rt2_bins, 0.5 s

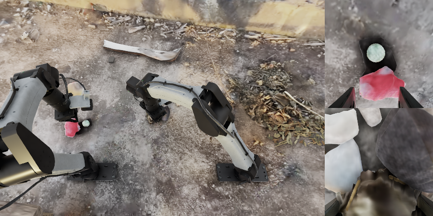R 259 58 24, 0 -3 -100, -75 -66 2, 71. L 210 382 120, -1 0 -100, -95 -31 1, 44. Camera -70 0 733, 46 2 -89, 1 -100 -2

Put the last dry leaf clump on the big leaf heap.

0 128 128 128 128 128 128 118 128 128 128 128 128 128 141
